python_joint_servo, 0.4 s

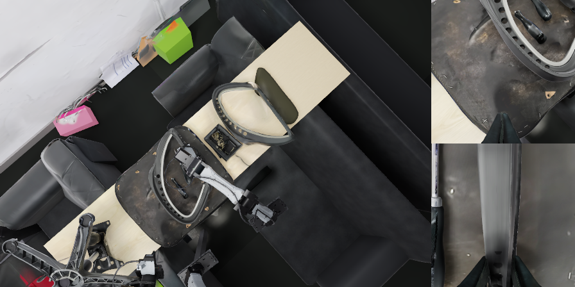R joints 18 129 123 -76 1 19, 447 -87 115, 14 3 -99, -1 -100 -3, 18. L joints 39 70 83 -89 42 68, 228 271 285, 56 -40 -72, -57 -82 1, 0. Camera 373 -160 1466, 6 -5 -100, -60 -80 0
right.servo_j([0.320, 2.253, 2.144, -1.323, 0.020, 0.331])
right.gripper.move(0.018)
left.servo_j([0.680, 1.222, 1.445, -1.552, 0.729, 1.194])
left.gripper.move(0.000)

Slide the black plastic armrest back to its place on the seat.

right.servo_j([0.319, 2.242, 2.116, -1.307, 0.007, 0.328])
right.gripper.move(0.014)
